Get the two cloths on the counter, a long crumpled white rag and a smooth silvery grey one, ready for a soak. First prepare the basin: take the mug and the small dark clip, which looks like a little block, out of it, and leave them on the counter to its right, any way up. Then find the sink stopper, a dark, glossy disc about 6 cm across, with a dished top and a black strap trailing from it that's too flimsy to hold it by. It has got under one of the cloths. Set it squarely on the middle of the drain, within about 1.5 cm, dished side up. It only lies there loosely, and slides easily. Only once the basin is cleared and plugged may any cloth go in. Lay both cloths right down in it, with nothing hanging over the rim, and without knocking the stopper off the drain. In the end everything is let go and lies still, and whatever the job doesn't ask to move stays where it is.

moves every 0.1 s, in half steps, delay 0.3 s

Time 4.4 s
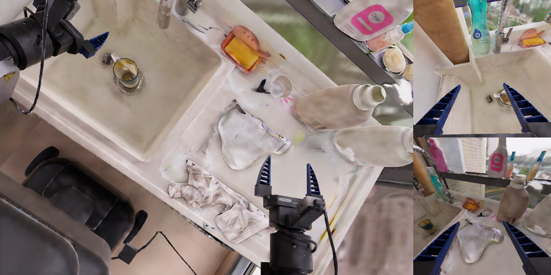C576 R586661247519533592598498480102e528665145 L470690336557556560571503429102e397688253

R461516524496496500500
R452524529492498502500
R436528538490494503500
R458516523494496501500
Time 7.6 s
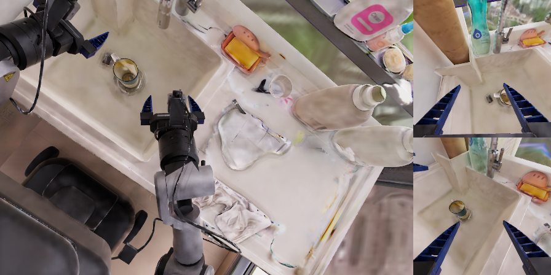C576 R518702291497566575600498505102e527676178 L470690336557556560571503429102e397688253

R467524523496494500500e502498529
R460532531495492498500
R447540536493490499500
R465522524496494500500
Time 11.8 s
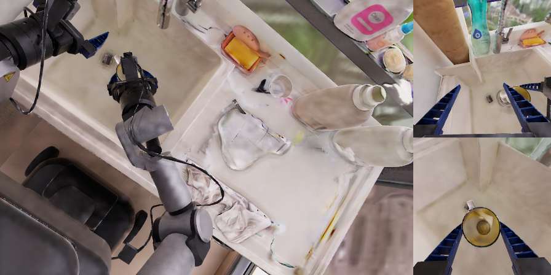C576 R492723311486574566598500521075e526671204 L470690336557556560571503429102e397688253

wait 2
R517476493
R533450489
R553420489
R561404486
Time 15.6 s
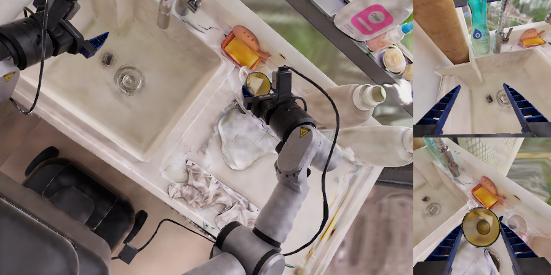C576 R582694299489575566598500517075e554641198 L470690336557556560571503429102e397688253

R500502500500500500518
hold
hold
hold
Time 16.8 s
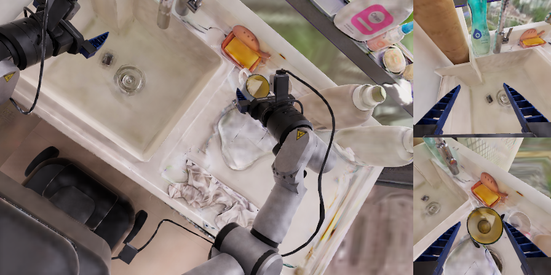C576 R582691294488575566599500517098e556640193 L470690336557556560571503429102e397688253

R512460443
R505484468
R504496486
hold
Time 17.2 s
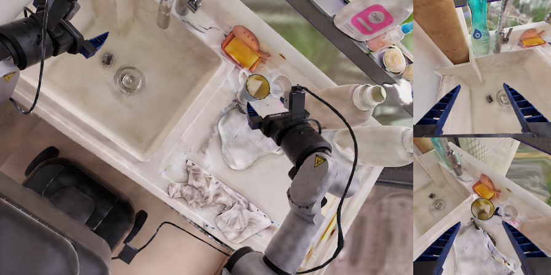C576 R584682283489574566599500517098e558637184 L470690336557556560571503429102e397688253

hold
hold
L504530500495498503500
L510560497490496506500
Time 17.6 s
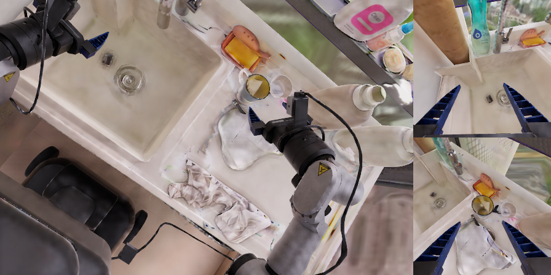C576 R585681282489575566599500517098e559637181 L470691336557557560571504430102e397688253

L509552495490496506500e480496513
L508552493488494507500e476494523
L506564494488494511500
L512574489485492511500
L507550492490494506500e490496519
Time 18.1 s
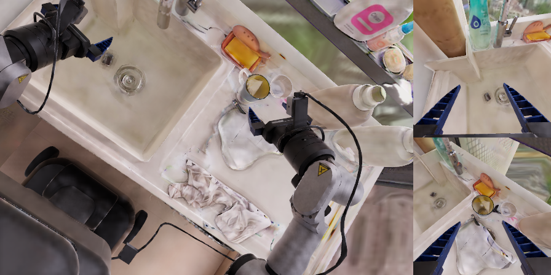C576 R585681281489575566599500517098e559637181 L471702335551564557574501433102e396688254

L508550489486492508460e487494530
L501562490484490512460
L506566483481488511473
L503566480480484513493
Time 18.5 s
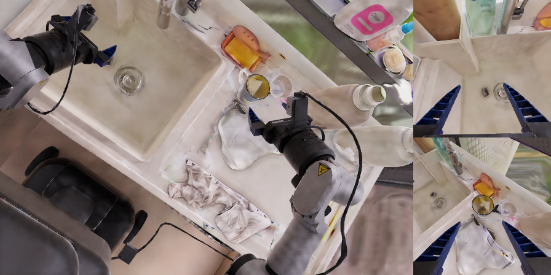C576 R585681281489575566599500517098e559637181 L472715333543572554578499438079e397687256

L503564477478482514500e520494535
L502544483485488511500e504490539
L500536488487492510500
L499538487485488511500
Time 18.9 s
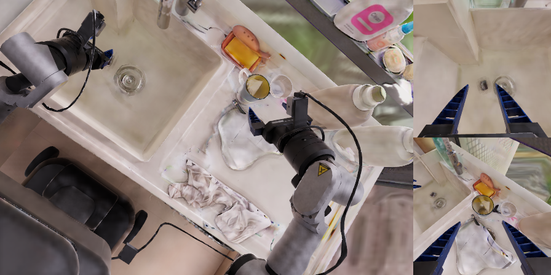C576 R585681281489575566599500517098e559637181 L472728329531583546585498448063e401687260

L501536486486488508500
L503526489490492506500e501488534
L501518493493494504500e488486541
L497512499497498506500
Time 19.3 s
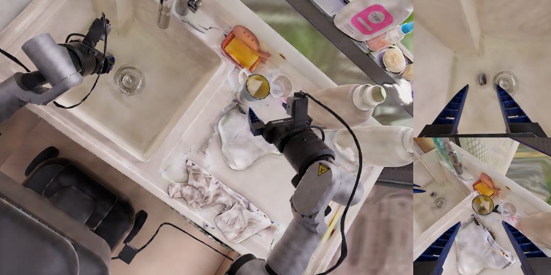C576 R585681281489575566599500517098e559637181 L472734327523588541589498454063e403686265

L500514496496498505500
L502514495495496503500e497488527
L501514493495496503500e492486534
L497510499497498504500
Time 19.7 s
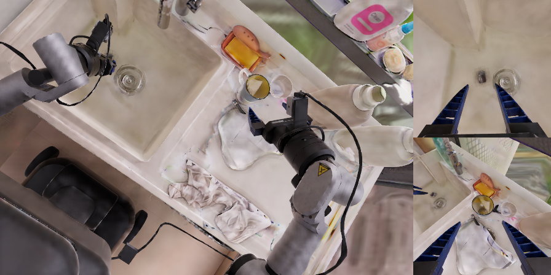C576 R585681281489575566599500517098e559637181 L472738325518591537591499458063e403684270

L501510497497498504500
L501510497497496502500e499486526
L503506496e494488526
hold
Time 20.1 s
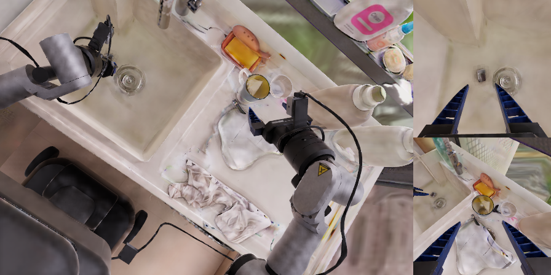C576 R585681281489575566599500517098e559637181 L472741324516592535592499461063e402682274

hold
hold
hold
hold
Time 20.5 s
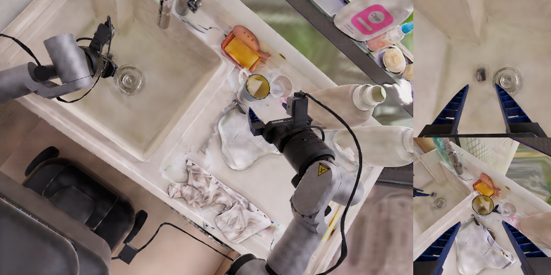C576 R585681281489575566599500517098e559637181 L472741324515593535592500461063e403681276

hold
L503524510498498501500
L506546519498496501500
L508554518
L507550517501496502500e512490518
L505542513e509488520
L503532514
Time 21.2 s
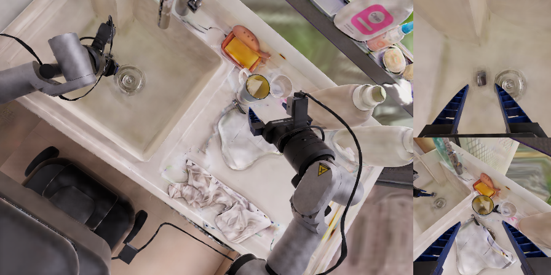C576 R585681281489575566599500517098e559637181 L473750328514593534593499463063e405680277

L504516507500500500460
L502506499500500500460
L498504497500500500461
L500502496500502500481
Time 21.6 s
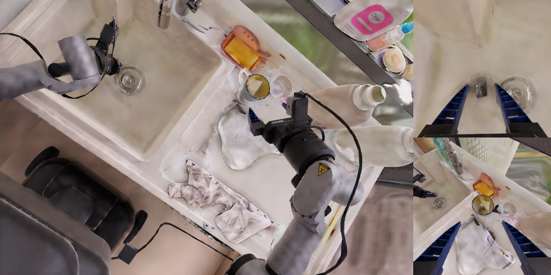C576 R585681281489575566599500517098e559637181 L474755330513593535593500464039e406679279

L498502497498500501485
L498502497498500501485
L499502498500500500485
L503472496503506498490
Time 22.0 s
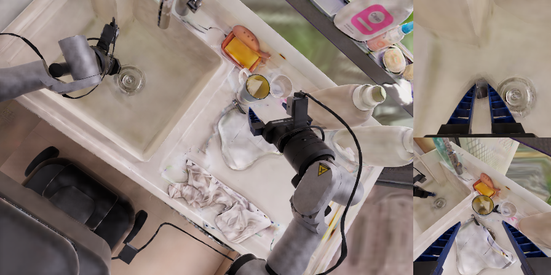C576 R585681281489575566599500517098e559637181 L474755330514593535593500464026e406679279

L508442493507510496490
L511430496509512495490
L510434494510512497490
L505462497506508499490
L503488498e492492511
Le494492510
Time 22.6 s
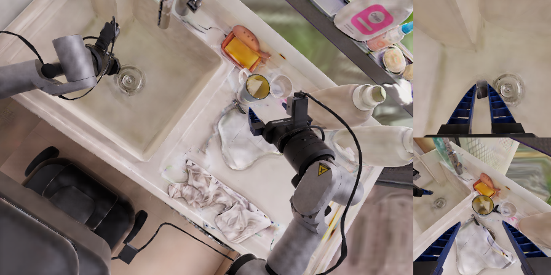C576 R585681281489575566599500517098e559637181 L476743328518590539590500457026e403679280

L504496503
L505496504
L504496503
L502496503
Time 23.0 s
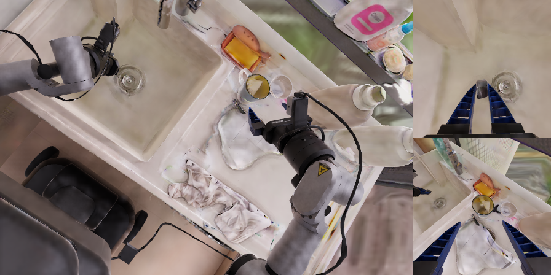C576 R585681281489575566599500517098e559637181 L476742328519590539590501456026e401678281

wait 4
L516480484504510495490
L532458466507520492490
L542444449509530488490
L547436444511534487490
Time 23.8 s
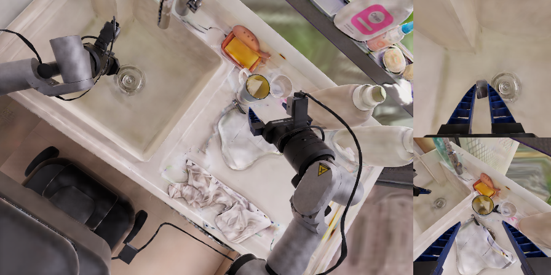C576 R585681281489575566599500517098e559637181 L479738326523589540587499452026e400678282

L549434440511534487490
L552432441512534489490e492484523
L550432442512534489490e493478529
L553428443513536486490
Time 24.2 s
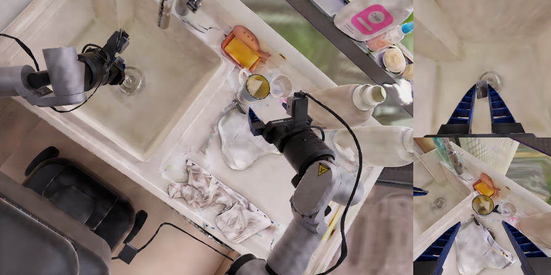C576 R585681281489575566599500517098e559637181 L489725315540583539574496432026e397676283

L555432439513536486490
L556434437511536487490
L555450442509530491490e525480528
L551466448508524493490e531480526
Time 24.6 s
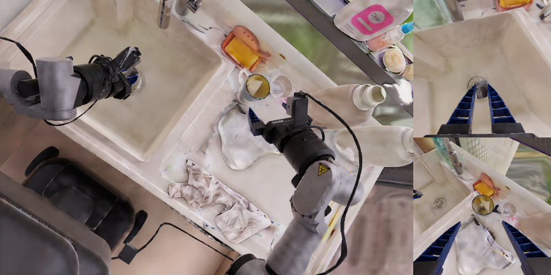C576 R585681281489575566599500517098e559637181 L499711303557575534554497416026e398673288

L549474448506522494490
L532484464503514496490
L534490463503514496490
L544494452503516498490e538490511
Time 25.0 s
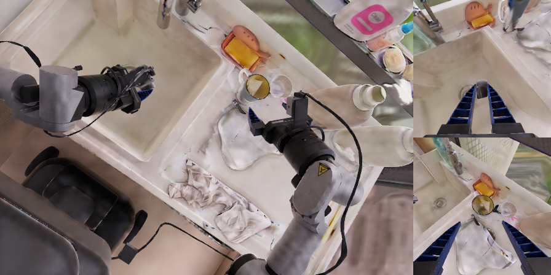C576 R585681281489575566599500517098e559637181 L509704293566570527539499408026e403671291

L553494443501516497490e550486511
L537496463502512499490
L535502464502510499490
L544508455500512500490
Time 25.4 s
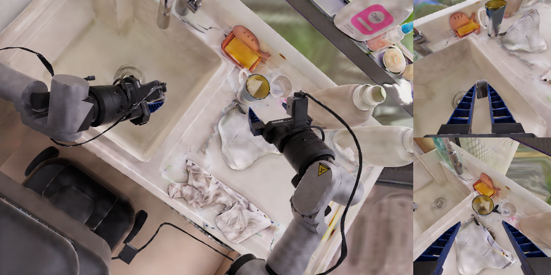C576 R585681281489575566599500517098e559637181 L518702284570569521530499405026e410670291

L553508443500514500490
L535506464500508500490e538488502
L534506463500508500490e536486503
L543510458503512501490
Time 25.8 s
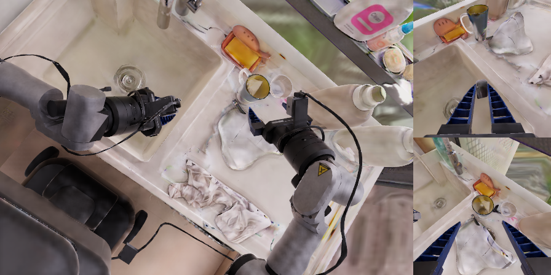C576 R585681281489575566599500517098e559637181 L525703277571568516523500403026e417669291

L553510443500514500490
L534508463500508500490
L533512465500508500490
L543520458500510500490e543484492
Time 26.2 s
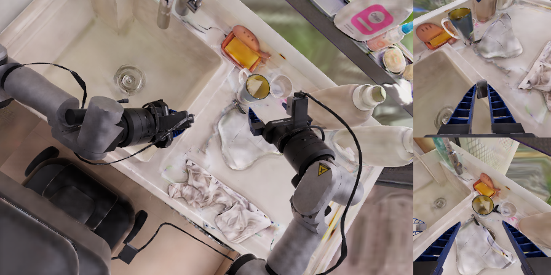C576 R585681281489575566599500517098e559637181 L534704268572568511516500401026e426668289

L536514462500510500490e540480498
L519518480503506501490
L510528490
L506536490
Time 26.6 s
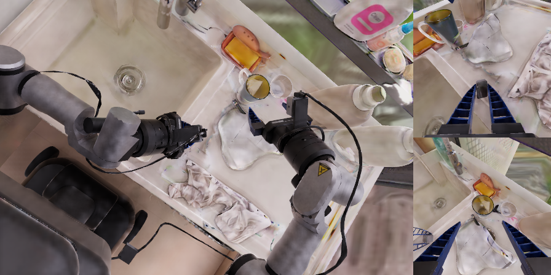C576 R585681281489575566599500517098e559637181 L541707260573568506509499400026e432667286

L502538495e501502497
L499524498499500503521e501498502
L498510501501502502521
L499502503500500500516
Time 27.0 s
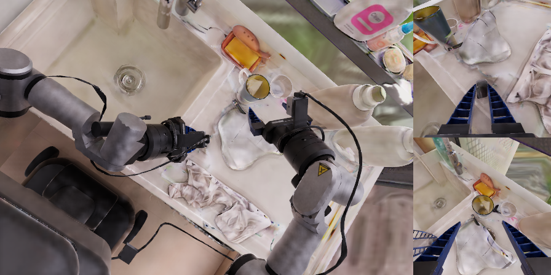C576 R585681281489575566599500517098e559637181 L543712259573568506509499400026e434667285

hold
hold
hold
hold
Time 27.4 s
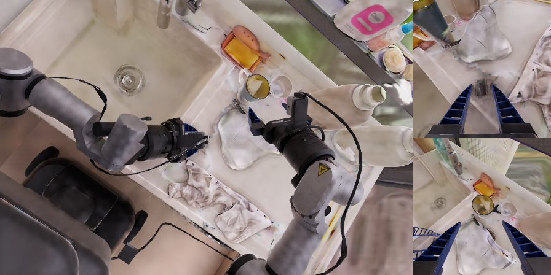C576 R585681281489575566599500517098e559637181 L543713259573568506508500400045e434666286

L482480501
L464458502
L455434518
L450426537
L460434543
L471446534
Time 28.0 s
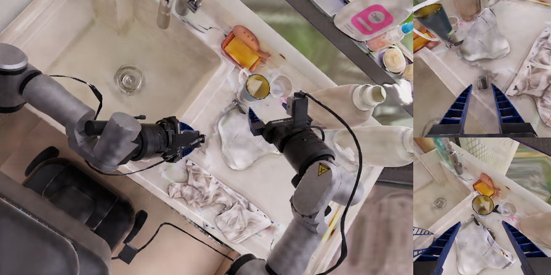C576 R585681281489575566599500517098e559637181 L535705262572569506509499400045e430664291

L486470517
L498488508
hold
hold
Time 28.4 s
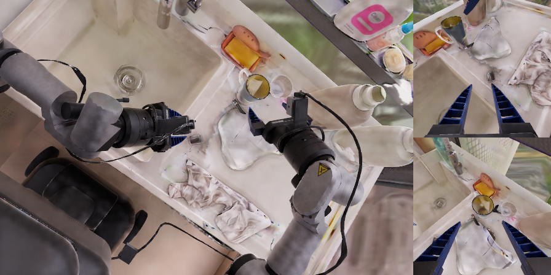C576 R585681281489575566599500517098e559637181 L530696268573568506509500400045e425660296

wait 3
L501494497e499502498
L506482499497500495500e495512491
L510466501494500490500e488526484
L510456510493496483500e481540474
L508444527492492482500e475548464
